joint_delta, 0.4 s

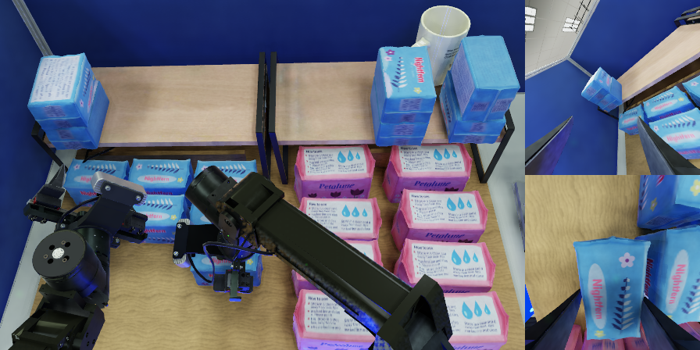R joints 50 143 139 -71 -2 -41, 344 110 75, 10 21 -97, 99 1 11, 72. L joints -9 64 32 32 -23 47, 388 309 247, 97 23 -8, 10 -68 -73, 89. Camera 5 -5 859, 54 8 -83, 5 -100 -6

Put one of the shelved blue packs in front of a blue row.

R501500499498498501501 L712657666457775087499
